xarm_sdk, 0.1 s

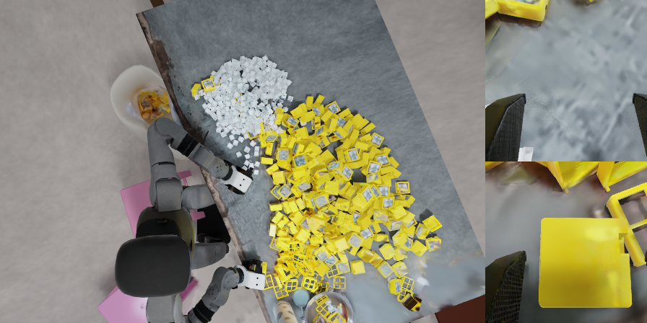R 255 -137 38, 67 -8 -73, -10 -100 1, 55. L 210 159 73, 60 -35 -72, -50 -87 1, 51. Camera 197 158 1062, 0 9 -100, 100 1 0
right.set_servo_cartesian([254.9, -136.9, 37.5, 179.1, -42.7, -5.0])
right.set_gripper_position(569)
left.set_servo_cartesian([210.2, 159.0, 73.1, 179.2, -44.3, -29.3])
left.set_gripper_position(528)

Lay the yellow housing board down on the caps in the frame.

right.set_servo_cartesian([254.7, -137.1, 45.9, 179.0, -42.7, -5.0])
right.set_gripper_position(573)
left.set_servo_cartesian([210.2, 158.9, 73.2, 179.0, -44.4, -29.2])
left.set_gripper_position(539)
